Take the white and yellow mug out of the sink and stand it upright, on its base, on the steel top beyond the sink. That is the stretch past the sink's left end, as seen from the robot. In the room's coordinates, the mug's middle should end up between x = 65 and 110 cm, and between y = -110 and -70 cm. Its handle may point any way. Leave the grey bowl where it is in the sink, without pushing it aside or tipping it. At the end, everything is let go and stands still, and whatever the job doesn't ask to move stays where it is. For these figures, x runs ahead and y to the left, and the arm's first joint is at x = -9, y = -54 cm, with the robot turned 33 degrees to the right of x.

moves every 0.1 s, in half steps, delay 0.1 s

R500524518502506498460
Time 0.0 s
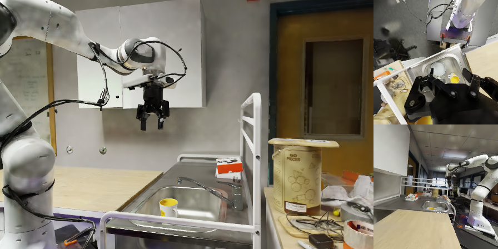C503 R467519439497598482420509559087e375450378

R500548539505514497460
R495584568511528492460
R491612589514540489468
R490630602518552486477
R488634604519560484487
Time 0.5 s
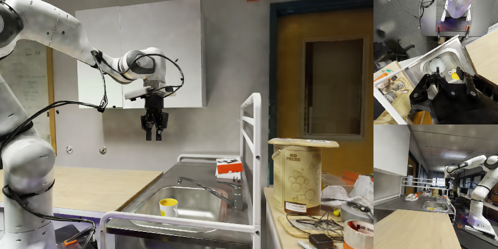C503 R467530449500599487429509569053e376450381

R489632598521566482495
R490626594523568481500
R491622587525568481500
R494620585525570483500
R498624582525570483500
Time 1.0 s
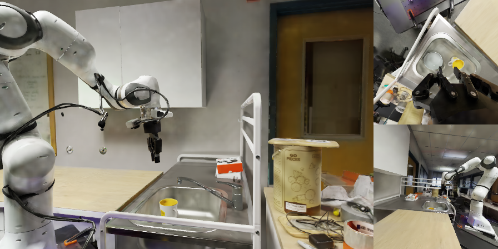C503 R466554469510600500461504592043e381448389

R502630583525570483500
R508640582521566484500
R513644577519562484500
R511612557515544491500
R514612552513534495500
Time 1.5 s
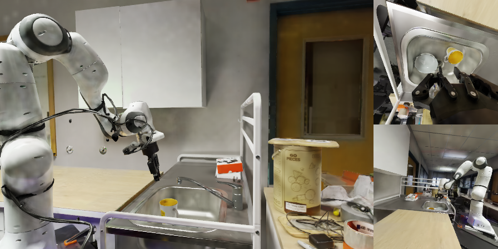C503 R466578484524597507500493600043e393449403

R523614553511528496500
R528606549507520496500
R529602543506514499500
R527570531504508501500
R523540522502506502500
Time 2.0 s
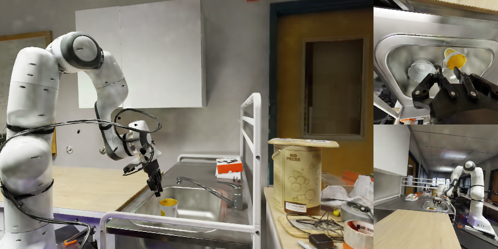C503 R467597491527596508513488598043e410454415

R516514517
R511498512
R508494509
R505494505
R503496504
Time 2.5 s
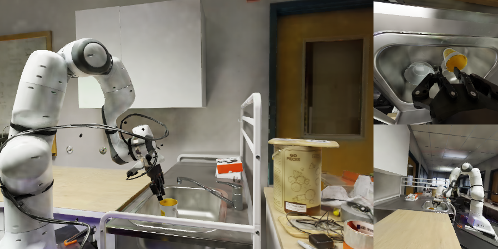C503 R469601493526596509514487598043e415457418

hold
R504500497
R503500495
R501500496
hold
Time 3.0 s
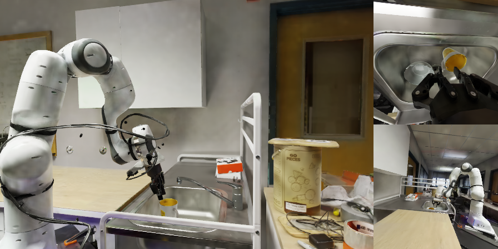C503 R470600494527596509515487598043e415457418

hold
R504518501
R509536504
R516560507
R521580514
R522588518
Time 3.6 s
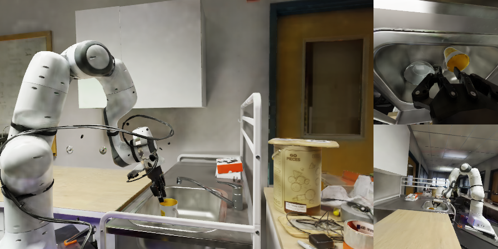C503 R471604493528596507515488598043e417458421

R521588522
R516574521
R513560522
R508538519
R504522518
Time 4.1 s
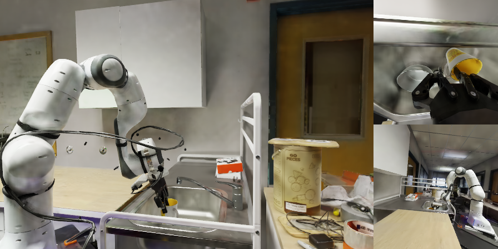C503 R475617494528596506515489598043e425466429

R499510515
R496504511
R496502509
R495504507
R497504505
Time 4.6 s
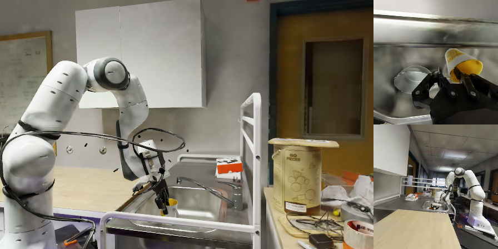C503 R475618495528596507515488598043e426467430

R496504503
R498504500
hold
hold
hold
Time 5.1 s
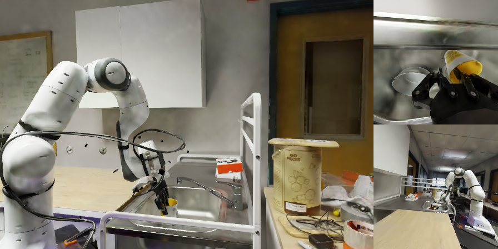C503 R475619495527596509515487598043e427468430

R500498502500500500460
R500498502500500500460
R500498500500500500460
R500498500500500500469
R500500500500500500478
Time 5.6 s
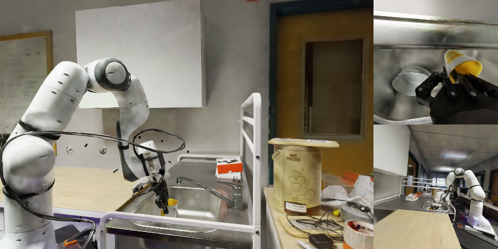C503 R475619496527596509515487598018e427468430

R500500500500500500487
R499500496500500500491
R500500498500500500491
R500500498500500500491
R500474498
R500446498
R499400496
R499354494
